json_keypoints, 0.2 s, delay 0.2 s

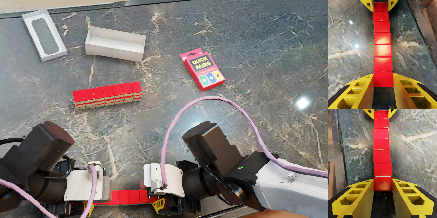R 155 -97 16, 0 61 -80, 100 -4 -2, 28. L 159 43 17, -3 -61 -79, -100 4 0, 28. Camera 3 15 693, 45 -18 -87, -9 -98 16
{"right": {"points": [154.4, -170.0, 111.3, 130.9, -96.3, 16.5, 178.9, -98.1, 15.3]}, "left": {"points": [161.7, 116.6, 111.7, 134.6, 44.4, 16.8, 182.5, 42.5, 16.7]}}

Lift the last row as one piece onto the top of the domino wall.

{"right": {"points": [173.0, -158.3, 142.7, 155.8, -76.3, 54.8, 193.0, -75.3, 56.3]}, "left": {"points": [173.8, 106.0, 141.5, 156.8, 24.2, 53.4, 194.2, 22.4, 55.8]}}
